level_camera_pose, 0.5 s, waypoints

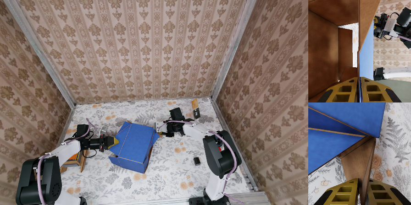R 37 799 487, -58 76 30, 0 -36 93, 6. L -219 743 378, 93 30 21, 32 -94 -8, 3. Camera 896, -1 74 67, 100 1 0
R509700372442576530500464593006 L445686345593530521532406492003

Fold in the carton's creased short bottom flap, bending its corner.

R507697374435549558521439576003 L445686345593531522533406492000
